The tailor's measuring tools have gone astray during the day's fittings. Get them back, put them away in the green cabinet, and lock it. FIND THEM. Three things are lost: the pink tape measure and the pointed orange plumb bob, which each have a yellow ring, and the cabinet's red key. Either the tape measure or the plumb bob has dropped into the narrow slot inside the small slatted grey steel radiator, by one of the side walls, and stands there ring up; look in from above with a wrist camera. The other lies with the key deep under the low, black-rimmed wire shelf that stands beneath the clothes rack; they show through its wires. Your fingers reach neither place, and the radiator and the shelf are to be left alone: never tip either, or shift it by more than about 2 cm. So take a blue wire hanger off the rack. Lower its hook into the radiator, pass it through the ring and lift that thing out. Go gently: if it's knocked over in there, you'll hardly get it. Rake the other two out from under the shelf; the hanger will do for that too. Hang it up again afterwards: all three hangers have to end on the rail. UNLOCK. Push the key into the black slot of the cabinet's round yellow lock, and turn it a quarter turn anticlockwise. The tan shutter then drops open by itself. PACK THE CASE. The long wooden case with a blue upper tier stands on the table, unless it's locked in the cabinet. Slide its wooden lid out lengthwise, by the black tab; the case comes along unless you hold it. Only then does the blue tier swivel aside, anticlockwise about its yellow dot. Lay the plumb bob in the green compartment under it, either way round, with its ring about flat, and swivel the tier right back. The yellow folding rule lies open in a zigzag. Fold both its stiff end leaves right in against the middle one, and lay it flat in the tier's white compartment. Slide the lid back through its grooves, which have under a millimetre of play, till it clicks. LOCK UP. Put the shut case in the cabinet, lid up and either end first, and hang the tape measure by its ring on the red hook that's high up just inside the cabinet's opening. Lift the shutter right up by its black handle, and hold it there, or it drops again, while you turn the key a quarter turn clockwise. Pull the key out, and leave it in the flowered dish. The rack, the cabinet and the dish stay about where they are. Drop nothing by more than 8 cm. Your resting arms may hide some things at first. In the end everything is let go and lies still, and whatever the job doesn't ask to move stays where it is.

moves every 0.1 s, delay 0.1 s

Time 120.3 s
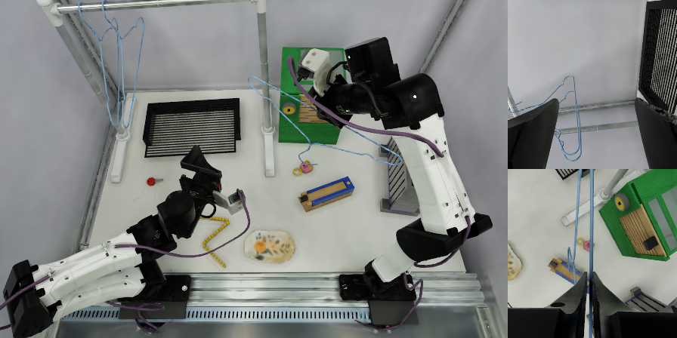C560 R531650370451568555559478578004 L461677362533513594494599488084

R541496516500518497497
R542497516500519498497
R543497516500519498497
R540498515500518498497
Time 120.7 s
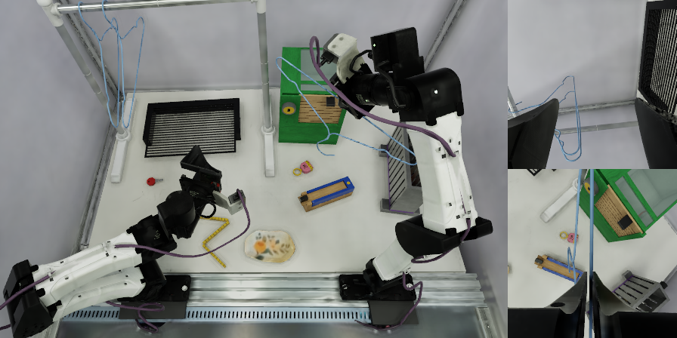C560 R541646373460567563570477568004 L461677362533513594494599488084

R542498516501519498497 L504497502499503494500
R543499516501519499497 L507495503498505488500
R541500515501518499497 L509494504497506486500
R544499517502519499497 L512492505497507483500
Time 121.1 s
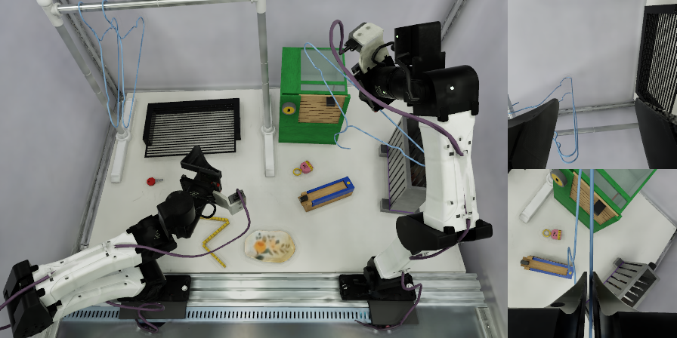C560 R555644377473566570581477553004 L462677362535513593498599487084

R544498518503520499497 L513489505497508481500
R540498518503518499497 L514487505498508481500
R543497519505519499497 L515485505497508480500
R545496520506520499497 L516483505497509479500
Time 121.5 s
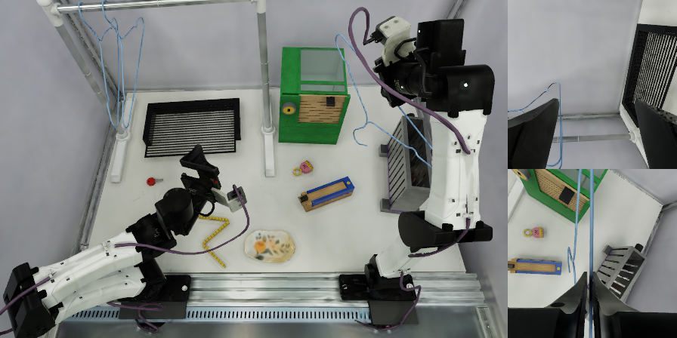C560 R567645380485566574589477539004 L464678363540512591511598482084

R543496519506519499497 L515482505498509480500
R546499518505520499497 L516478505498509479500
R547502517504520499497 L517475504498510479500
R546505517504519499497 L516475504498510480500
